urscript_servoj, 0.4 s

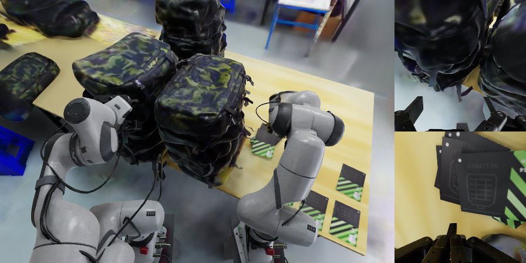R joints -21 42 5 -111 78 164 21, 628 -431 116, 46 19 -87, -83 44 -34, 0. L joints 4 -63 6 -162 1 125 7, 345 298 520, 44 -3 -90, 0 -100 3, 88. Camera -126 1 1250, 53 1 -85, 1 -100 -1
servoj([-0.3603, 0.7367, 0.0825, -1.9381, 1.3620, 2.8634, 0.3652]) # right
rq_move(255) # right
servoj([0.0717, -1.0927, 0.1118, -2.8340, 0.0095, 2.1830, 0.1187]) # left
rq_move(0) # left

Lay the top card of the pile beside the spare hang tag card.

servoj([-0.3790, 0.7351, 0.1025, -1.9487, 1.4212, 2.8801, 0.2805]) # right
rq_move(140) # right
